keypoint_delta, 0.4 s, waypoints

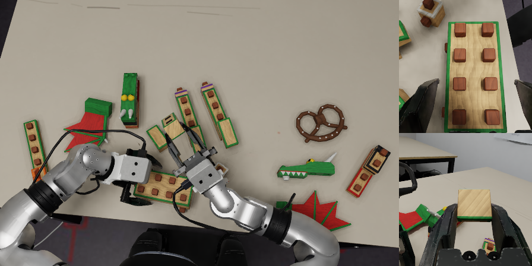R -46 719 230, -55 -6 84, 83 -18 53, 31. L -101 838 147, 69 71 -15, -22 0 -98, 77. Camera 919, 0 95 30, 100 0 0

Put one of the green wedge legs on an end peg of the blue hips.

R500500500525494516474505484 L519534496504498496504497506
